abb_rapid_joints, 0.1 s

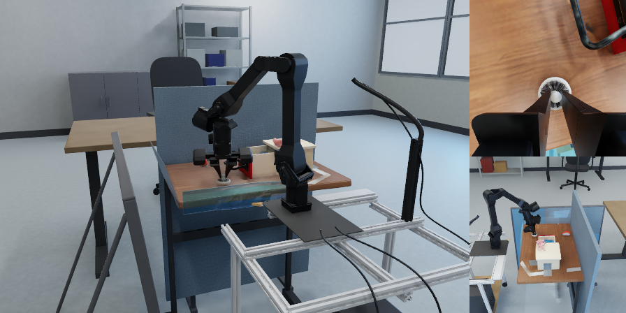R joints 31 92 48 -34 13 46, 274 117 39, 29 -10 -95, -28 -96 1, 10. Camera -829 497 423, 90 -34 -27, -36 -93 0
MoveAbsJ [30.8,91.8,48.1,-34.3,13.3,45.5], vmax, fine, tool0;
g_MoveTo 10.4;

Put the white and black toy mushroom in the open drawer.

MoveAbsJ [30.9,91.8,48.1,-34.3,13.4,45.7], vmax, fine, tool0;
g_MoveTo 0.0;
